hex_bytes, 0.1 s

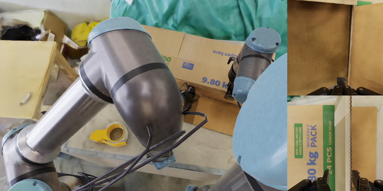R 272 754 341, 0 100 0, -35 0 -94, 48. L 155 862 355, 54 76 36, 30 -58 76, 1. Camera 889, -8 91 40, 100 8 0

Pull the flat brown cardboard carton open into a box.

7FF804803800800800EC58038027FA800800800FFF
